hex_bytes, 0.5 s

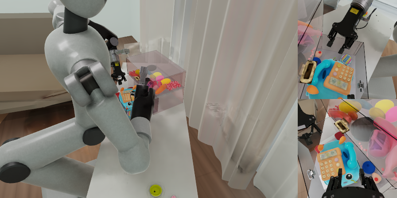R -52 761 1010, -9 61 79, 98 18 -3, 40. L -170 751 1110, 23 71 -66, -79 -26 -56, 0. Camera 902, 1 62 79, 100 -1 0

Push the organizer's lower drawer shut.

7C985A6AB8008008007087FD96787B9D7A4272BFFF
